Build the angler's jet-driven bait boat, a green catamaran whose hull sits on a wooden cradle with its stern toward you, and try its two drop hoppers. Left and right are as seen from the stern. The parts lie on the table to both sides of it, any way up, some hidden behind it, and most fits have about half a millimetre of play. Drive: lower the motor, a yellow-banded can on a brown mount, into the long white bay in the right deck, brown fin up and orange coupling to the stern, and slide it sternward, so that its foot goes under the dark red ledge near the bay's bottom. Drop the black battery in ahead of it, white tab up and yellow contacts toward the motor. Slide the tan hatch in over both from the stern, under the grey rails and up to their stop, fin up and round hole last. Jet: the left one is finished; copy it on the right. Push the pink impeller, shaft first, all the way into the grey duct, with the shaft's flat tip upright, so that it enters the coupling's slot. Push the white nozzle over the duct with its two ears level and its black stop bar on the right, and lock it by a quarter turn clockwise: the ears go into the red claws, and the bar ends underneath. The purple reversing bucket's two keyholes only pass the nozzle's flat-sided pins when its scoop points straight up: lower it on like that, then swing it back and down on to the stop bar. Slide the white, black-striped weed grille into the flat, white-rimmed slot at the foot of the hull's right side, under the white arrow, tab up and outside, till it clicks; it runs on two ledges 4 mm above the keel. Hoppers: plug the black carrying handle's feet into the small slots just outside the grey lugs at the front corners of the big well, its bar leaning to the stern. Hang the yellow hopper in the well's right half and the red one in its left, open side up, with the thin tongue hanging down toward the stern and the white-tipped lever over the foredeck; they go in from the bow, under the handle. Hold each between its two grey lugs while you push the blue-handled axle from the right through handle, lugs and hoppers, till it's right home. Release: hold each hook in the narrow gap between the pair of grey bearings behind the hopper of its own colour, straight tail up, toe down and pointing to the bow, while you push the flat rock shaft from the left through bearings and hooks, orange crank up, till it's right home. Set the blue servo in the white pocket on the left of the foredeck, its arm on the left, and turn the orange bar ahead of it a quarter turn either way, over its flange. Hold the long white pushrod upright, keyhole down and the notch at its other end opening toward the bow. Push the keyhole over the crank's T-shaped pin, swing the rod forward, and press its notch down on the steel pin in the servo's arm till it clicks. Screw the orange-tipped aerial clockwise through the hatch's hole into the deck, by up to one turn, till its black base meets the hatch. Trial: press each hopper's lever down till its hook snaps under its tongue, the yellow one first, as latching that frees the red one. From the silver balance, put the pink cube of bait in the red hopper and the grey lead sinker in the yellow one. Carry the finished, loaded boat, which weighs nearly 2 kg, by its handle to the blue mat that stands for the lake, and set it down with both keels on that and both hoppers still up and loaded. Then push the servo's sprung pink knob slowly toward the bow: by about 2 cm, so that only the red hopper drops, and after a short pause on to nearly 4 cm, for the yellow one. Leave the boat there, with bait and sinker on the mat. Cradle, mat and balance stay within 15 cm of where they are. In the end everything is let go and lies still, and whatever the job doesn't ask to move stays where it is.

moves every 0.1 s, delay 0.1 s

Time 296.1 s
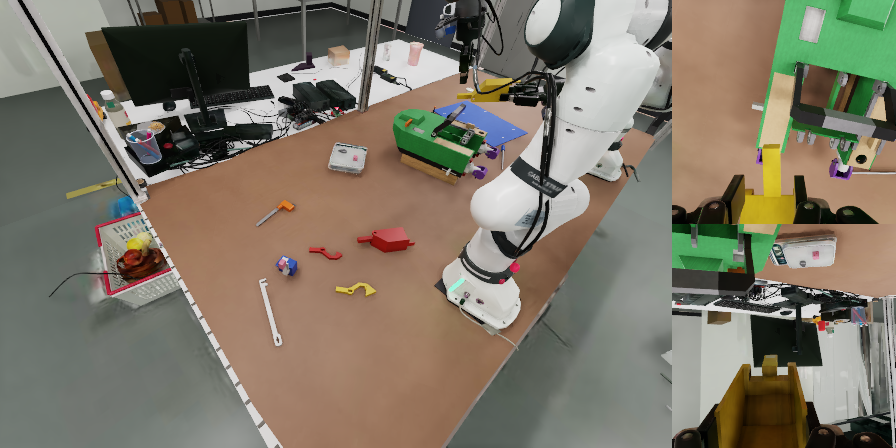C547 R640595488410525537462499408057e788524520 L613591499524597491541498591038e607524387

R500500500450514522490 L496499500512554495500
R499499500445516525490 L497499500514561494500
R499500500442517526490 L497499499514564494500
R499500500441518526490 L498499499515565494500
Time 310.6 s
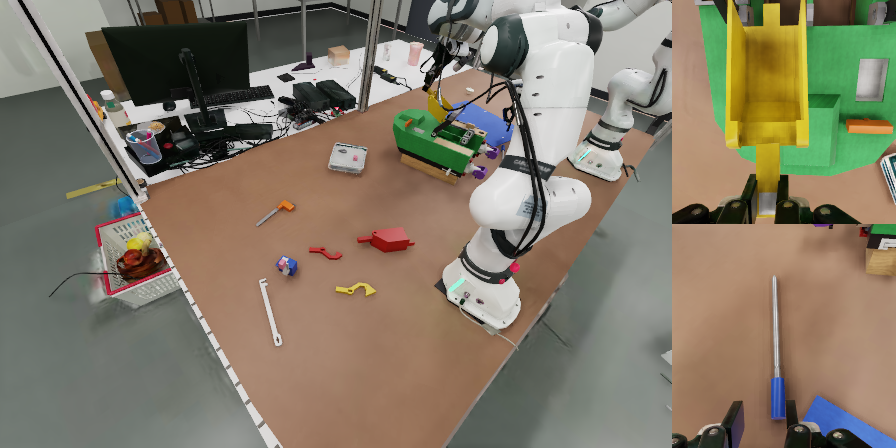C547 R721667559478577440408506540033e790523545 L599620549487597519441508420016e605541415

R497511513501499505500
R497511513502499505500
R496509515502500503500
R495507517503501502500
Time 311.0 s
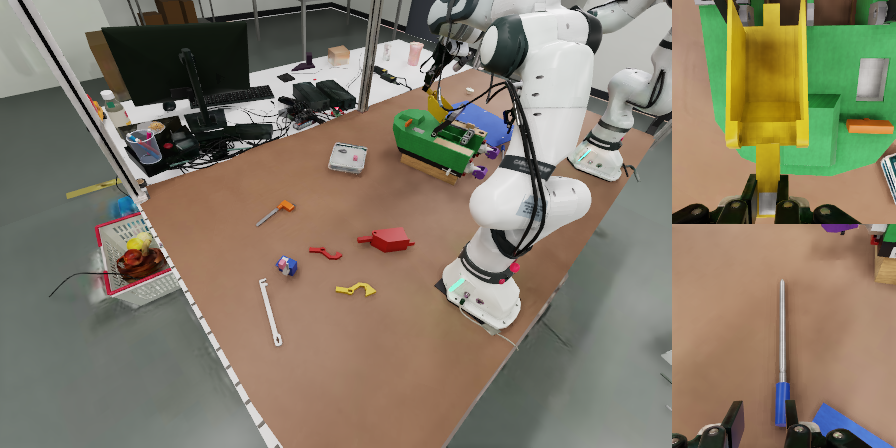C547 R722669558477574437407503537033e787524545 L599620549487597519441508420016e605541415

R494506518503502501500e491503502
R493504519503502501500
R493504519504503502500
R493503520504503502500
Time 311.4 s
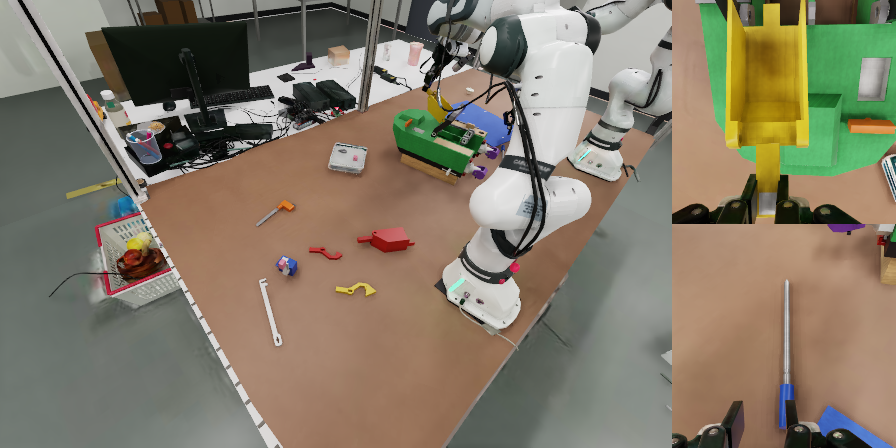C547 R722670557478574436407503536033e786524545 L599620549487597519441508420016e605541416

R493503518504502501500
R495504513503502500500
R497504507
R499504502
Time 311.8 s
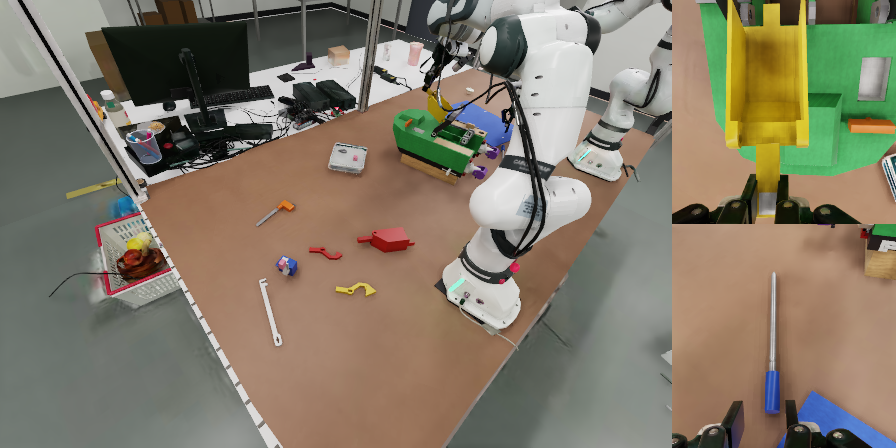C547 R720670562475575439407500538033e785525545 L599620549487597519441508420016e605541416

R500502500
hold
hold
hold
